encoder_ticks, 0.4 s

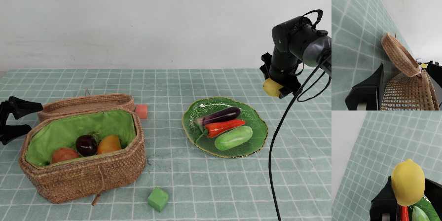R joints 7 133 -127 -21 69 81, 551 -309 121, 35 -29 -89, -90 -38 -23, 62. L joints 35 118 -69 -81 62 66, 448 378 93, 68 -58 -45, 1 -60 80, 93. Camera 16 33 517, 74 -2 -68, -2 -100 1
2123,3566,599,1810,2836,2970,62,2443,3396,1268,1129,2757,2804,93

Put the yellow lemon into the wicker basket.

2173,3476,744,1831,2757,2935,51,2443,3396,1268,1129,2757,2804,94
